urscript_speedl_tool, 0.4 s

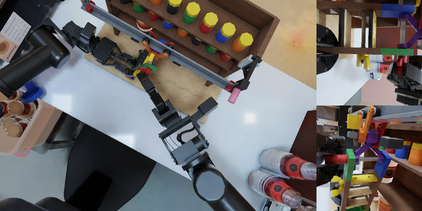R 9 595 135, -49 27 83, 27 95 -15, 17. L -12 726 188, 87 16 -47, -48 0 -88, 12. Camera 840, 9 99 9, 100 -9 0

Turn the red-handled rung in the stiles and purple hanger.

speedl(in_tool([0.001, 0.003, -0.001, -0.64, 0.00, -0.37]), a=5) # right
rq_move(255) # right
speedl(in_tool([0.000, 0.001, 0.000, 0.00, 0.00, 0.00]), a=5) # left
rq_move(255) # left
